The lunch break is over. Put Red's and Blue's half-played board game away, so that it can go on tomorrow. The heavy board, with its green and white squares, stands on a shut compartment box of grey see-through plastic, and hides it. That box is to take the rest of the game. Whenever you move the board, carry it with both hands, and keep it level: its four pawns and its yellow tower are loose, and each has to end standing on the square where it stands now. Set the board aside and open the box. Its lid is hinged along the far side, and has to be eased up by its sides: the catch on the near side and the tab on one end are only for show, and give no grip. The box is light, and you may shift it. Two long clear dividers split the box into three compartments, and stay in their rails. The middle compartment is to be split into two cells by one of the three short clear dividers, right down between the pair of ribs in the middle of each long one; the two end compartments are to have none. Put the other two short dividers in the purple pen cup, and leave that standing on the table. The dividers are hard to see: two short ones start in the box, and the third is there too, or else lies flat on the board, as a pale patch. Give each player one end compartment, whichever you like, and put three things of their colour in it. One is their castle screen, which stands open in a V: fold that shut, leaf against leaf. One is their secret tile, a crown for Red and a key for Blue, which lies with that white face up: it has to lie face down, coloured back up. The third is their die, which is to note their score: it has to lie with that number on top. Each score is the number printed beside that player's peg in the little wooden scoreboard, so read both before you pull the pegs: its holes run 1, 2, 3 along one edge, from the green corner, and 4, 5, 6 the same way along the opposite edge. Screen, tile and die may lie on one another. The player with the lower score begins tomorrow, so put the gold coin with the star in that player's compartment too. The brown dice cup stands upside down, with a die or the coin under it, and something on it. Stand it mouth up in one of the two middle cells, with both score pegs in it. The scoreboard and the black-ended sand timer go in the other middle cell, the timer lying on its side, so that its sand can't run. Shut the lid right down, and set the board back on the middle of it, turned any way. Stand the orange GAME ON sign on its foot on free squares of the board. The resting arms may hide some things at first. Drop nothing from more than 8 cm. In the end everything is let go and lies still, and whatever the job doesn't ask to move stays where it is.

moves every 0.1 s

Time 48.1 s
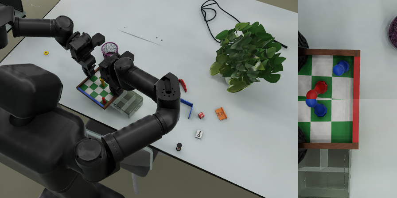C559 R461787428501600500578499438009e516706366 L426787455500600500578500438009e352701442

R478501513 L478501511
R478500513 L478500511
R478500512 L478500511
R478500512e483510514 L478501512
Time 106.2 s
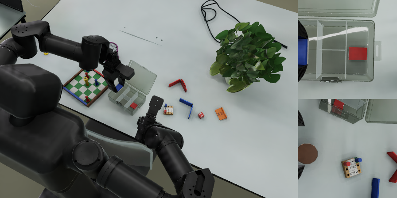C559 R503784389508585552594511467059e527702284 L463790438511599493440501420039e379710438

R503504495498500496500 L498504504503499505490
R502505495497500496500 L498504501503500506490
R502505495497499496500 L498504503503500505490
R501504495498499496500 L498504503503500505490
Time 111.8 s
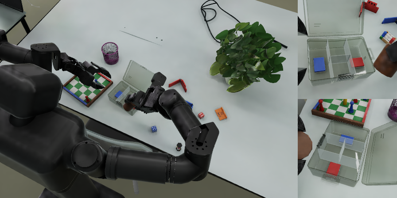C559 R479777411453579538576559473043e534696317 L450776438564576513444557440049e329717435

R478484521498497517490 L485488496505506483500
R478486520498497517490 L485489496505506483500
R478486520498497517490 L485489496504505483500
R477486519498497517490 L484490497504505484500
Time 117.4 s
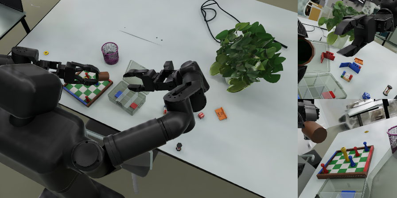C559 R475762430415544528531586458053e525694353 L444762436596526502477587455042e306717420

R531509492496504489500 L513502500496499509490
R534511491495504488500 L514504500495499510490
R532510492496504490500e501483494 L513502500496498508490
R531510492496504490500e500483494 L513502500496498509490
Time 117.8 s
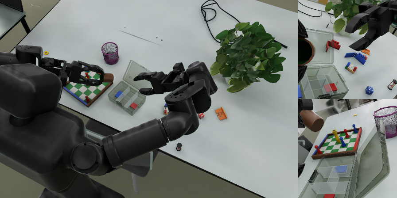C559 R488766427424558529540577451053e527689349 L449766436591540502466579448042e311718424

R534511491495504487500 L514504500495498510490
R531510492496504489500 L514502500496499509490
R531509492496504490500 L513503500496499509490
R534511490495505488500 L514503502495498510490
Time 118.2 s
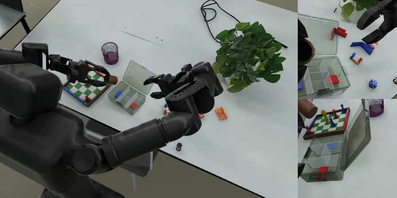C559 R501770424436572529550567444053e527684347 L454769436584554501456568442042e318719428

R532510492496505489500 L513502501495498509490
R530509491496504490500 L513503502496498509490e522506510
R533511490495504489500 L513506503496498510490e526506511
R531509492496504489500 L513504501495498509490
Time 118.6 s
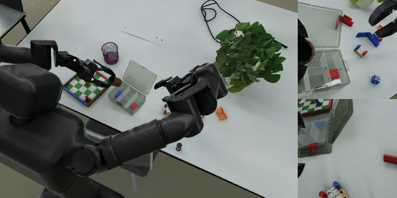C559 R514774421451582528556554437053e528681344 L459772436575566498449557436042e328721433

R531509492496504489500 L513504503495498509490
R533510491495505489500 L514504504495498510490
R531510491496504490500 L512504504496498509490
R531510491496504489500 L513503504496498509490
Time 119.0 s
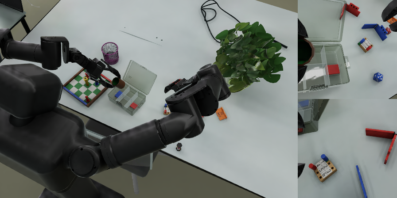C559 R526778418466591525559542431053e527679342 L463774436565576494443544430042e339721437

R534510490495505488500 L513506503495497511490
R530509491496504490500 L513504503496498510490
R530510491496504490500 L512505503496498510490
R533511490495504488500 L513507504495497511490
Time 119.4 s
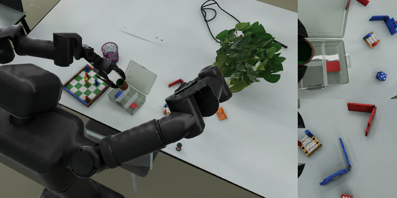C559 R540782415482596521560528425053e528678342 L468777436553584490440529426042e353719440

R530509491495503489500e504507494 L512506503496498510490
R529509491495504490500e505510493 L512505504496498509490
R530510493497505490500 L512506504495497510490
R528509493497503490500 L511506504496497510490
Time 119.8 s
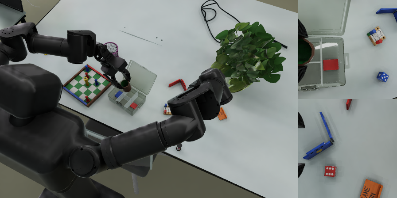C559 R552785412499599516559514421053e529680340 L473780436540590485439514422042e366716440

R516506494497502494500 L507503504498498506490
R514506494497502496500 L505502503498499504490
R516505495498502495500e504510495 L504503502498499505490
R516506494498502494500e505512493 L506503502498499505490
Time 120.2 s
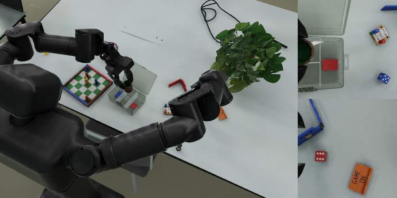C559 R559787410507599513558506419053e529681340 L475781437534592482439507421042e373715439

R510505497499502497500 L505502502498499504490
R507503498499501498500 L503501503499499503490
R508502497498501497500 L503501502499499502490
R507503497498501497500 L502501502499499502490
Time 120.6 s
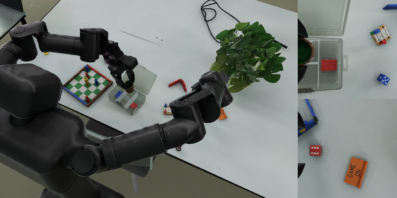C559 R562788409511599511557503418053e530683340 L477782437530593480440503420042e377714438

R507503497e503509495 L502501502499499502490
R508503496499501498500e504510494 L502501501500500502490
R506503498500502498500 L502501501500500503490
R503502499 L502500502
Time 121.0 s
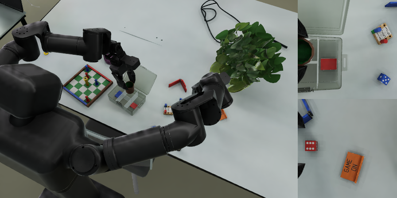C559 R564789409514598510556500417053e530685339 L477783437527594479440500420042e380713438

R501502498 L501499503
R501501498 L500499503
R501501498
R501501498
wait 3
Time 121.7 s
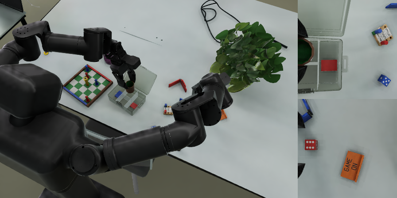C559 R565789408515598510555500417053e530686339 L477783437527594480440500420042e380713437

hold
hold
R503512504500500500486 L500511500
R505522507500499500486 L500520500
R505524506499499500489 L498524499
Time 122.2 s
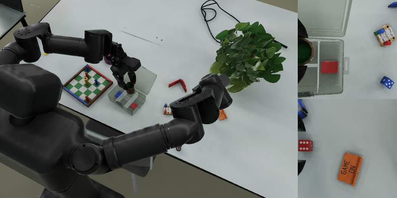C559 R566795410514598510556500417042e530689342 L478787438527594480440501420042e381715437

R503513503499500500495 L499515499
R502510502e500512502 L499511499
R502511502e501513501 L500511499
R500513501 L499512499
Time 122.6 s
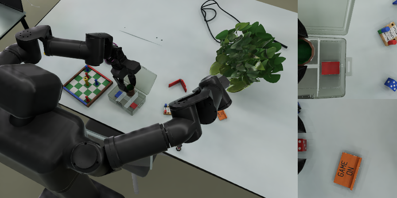C559 R567800410515598509556499417039e529693345 L477791438527594480440500420042e381717436

R500510501 L500510499
R500507502 L500508500
R501506502 L500507499
R501506502 L500507499
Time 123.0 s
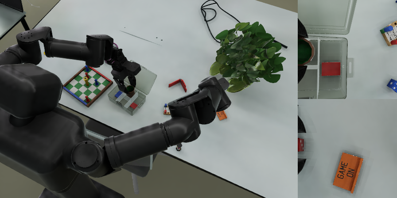C559 R567803411514599509556500417039e529696346 L477794438527594480440500420042e381718436

R501506502 L500507499
R501506502e500509499 L499507500
R500504502e501508498 L499505500
R499502501 L500503499
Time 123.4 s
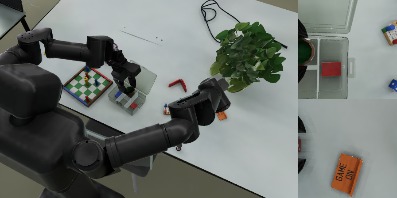C559 R567805411515598509556500417039e529698346 L477796438527594480440500420042e381719436

hold
hold
hold
hold
hold
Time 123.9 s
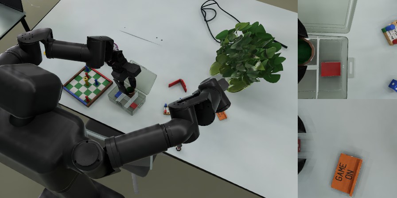C559 R567805411515598509556500417039e529698346 L477796437527594480440500420042e381719436

hold
hold
R500500500500500500475 L500500500499499500514
R500500500500500500475
R500500500500500500480
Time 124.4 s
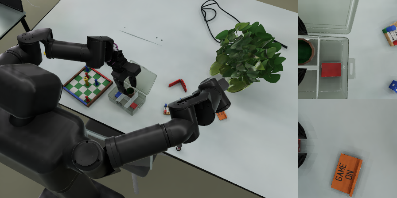C559 R567805411514599509556500417022e529698346 L477796438527594480440500420052e381720435

R500500500500500500492 L500499499500500500495
R500500500500500500493 L500500499500500500492
R500500500500500500493 L500499499500500499493
hold
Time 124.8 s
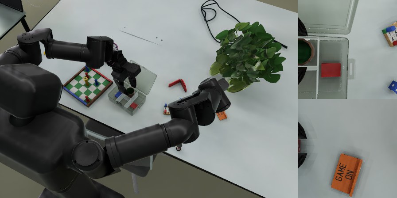C559 R567805411514599509556500417021e529698346 L477796438528594480441500420047e381720436

hold
hold
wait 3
R495482502501500502490 L500490500
R490464504502501504490 L500480500
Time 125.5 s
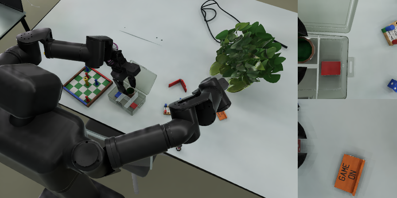C559 R566801411513599509556501417021e529696345 L477794437528594479441500419047e380720436

R487458509504502506490 L503480501502498495500
R483464510504502507490 L504487501504495491500
R486473508503501506490 L501494498503495491500
R485473508503501506490 L502494496503495491500
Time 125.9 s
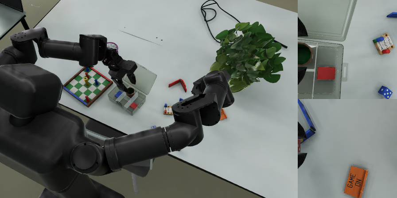C559 R559788414504599513553509416021e530691341 L478789438539591487447511416047e374721437

R483471508503502507490e504499487 L503493498503494489500
R485474508504501506490e504502487 L503494496502495491500
R479480511505502507490 L501495496503494490500
R473482512504502508490 L503492497504493488500
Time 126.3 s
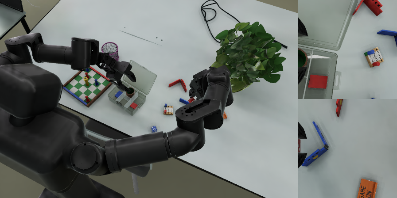C559 R551778418494598518549519415021e532690336 L480786438554584497458524412047e367728436

R480486510503501505490 L501496496502496492500
R479492510502501505490 L502495496502496492500
R471496513503502507490e503513494 L503493499504494489500
R472498512503501506490e503518492 L501495497503495491500
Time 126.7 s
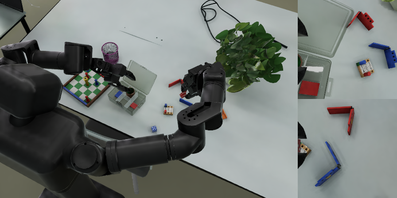C559 R542775422487597522546526415021e532692335 L481783438565576505469533411047e360735433

R471499511503501507490 L502496497502495491500
R468499514503502508490 L503493499503494489500
R470500513503502507490 L502495498503494491500
R470500513504501507490 L502495497503495491500
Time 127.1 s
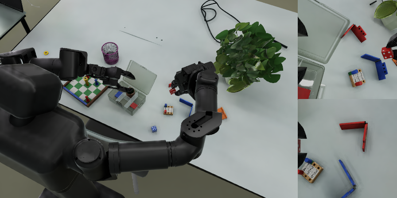C559 R530775428478594526541533415021e533701333 L482781438574566515481541410047e356742429

R468499513504501507490 L503493498504494489500
R471500511502501507490 L501496498503494491500
R471500511502502507490 L502496497502495491500
R467499515504502507490 L503493499504494489500
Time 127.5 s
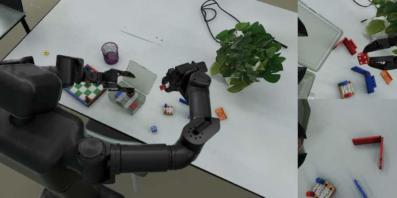C559 R518775433470590531535540416021e532708332 L483778438581553525496547412047e352748424

R469499512503501506490 L501496499503495491500
R470500512503501507490 L501497497502495492500
R468501513503502508490 L502493500504493490500
R470501512503501507490 L502495496503495491500
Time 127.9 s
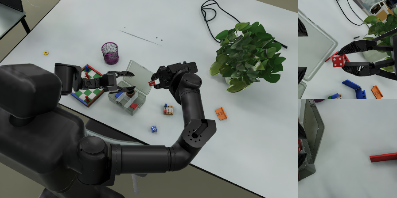C559 R505775438462586535530547417021e531714333 L483775438585540535511552415046e349754418

R472500511503501506490 L502496495502496491500
R475500511502501506490 L502496498503495491500
R475501509502501505490 L502499498502496493500
R481501508502501504490 L502500497502497495500
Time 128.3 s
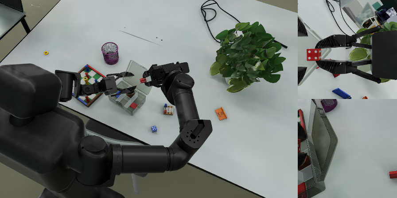C559 R496776442456581539525552418021e529719335 L484773438586528542522553418046e347757414

R490500504 L501500499501498497500e501507491
R497500501e495515500 L506504500e505505495
Re495517498 L509504504
R498499500 L510502505
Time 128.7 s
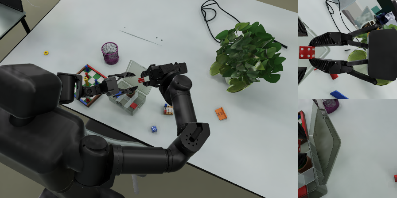C559 R494776442456581539524553418022e528723335 L486774439586527543524552418046e349759412

R499498501 L508501504
L507501503
Re495513500 L507502503
Re494515500 L507501502
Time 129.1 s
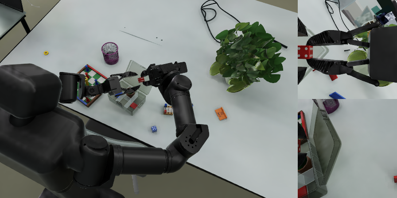C559 R494776443456581539524553418022e527725335 L488775440586527543524552418046e351759412

L507501502
L505500502
L503500501
Re497507500 L502500500
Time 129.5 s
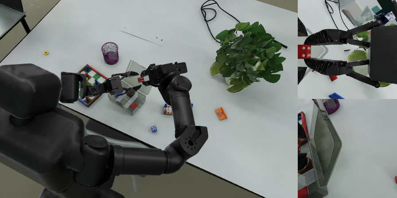C559 R494776443456581539524553418022e526727335 L490775441586527543524552418046e352759412

Re497507500 L502499500
hold
hold
hold
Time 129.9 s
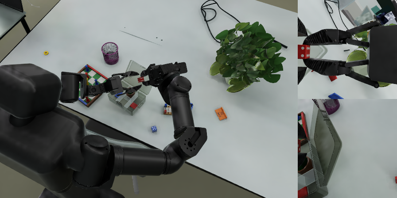C559 R494776443455580539524553419022e525729335 L490775441586527543524553418046e353759413

hold
hold
L500500500500500500466
L500500500500500500466
L500500500500500500474
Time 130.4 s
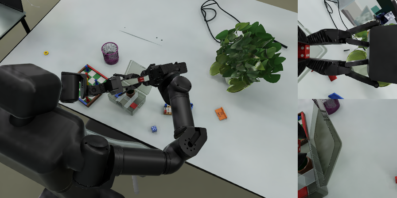C559 R494776443455580539524553419022e525729335 L490775441586527543524553418022e353759413

L500500500500500500490
L500500500500500500492
L500500500500500500492
L500500500500500500492
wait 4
R500500500500500500518
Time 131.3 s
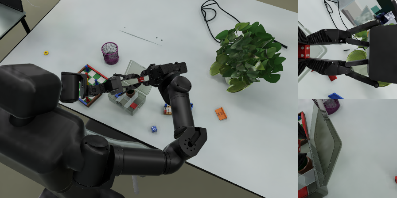C559 R494776443455580539524553419022e525729335 L490775441586527543524553418021e353759413

R500500500500500500518
R500500500500500500515
R500500500500500500506
hold
